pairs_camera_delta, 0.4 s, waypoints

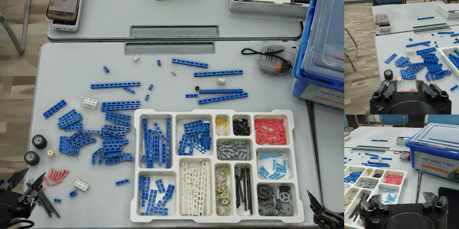R 318 147 868, -23 -52 82, 96 -23 12, 88. L -290 125 899, 21 -44 87, 97 21 -12, 37. Camera 997, 0 -38 -93

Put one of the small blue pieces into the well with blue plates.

L: position x=+124 y=-93 z=+72 rotation rx=-17.4 ry=-4.0 rz=+3.4 grip=-20
